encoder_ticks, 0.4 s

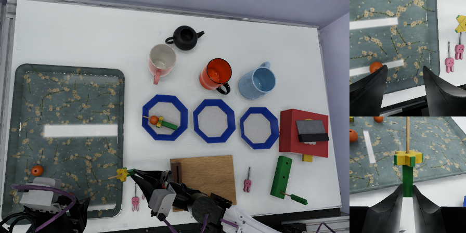R joints 64 120 52 62 -4 -17, 234 175 77, 37 92 -11, 90 -33 27, 13. L joints 31 47 38 -52 35 22, 190 321 115, 65 -28 -71, -11 -95 28, 50. Camera 300 200 708, 15 -21 -97, -2 -98 21
2772,3413,2634,2754,1999,1860,13,2405,2578,2477,1461,2450,2294,50

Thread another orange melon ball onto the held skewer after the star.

2772,3413,2634,2754,1999,1860,0,2445,2557,2392,1520,2360,2491,50
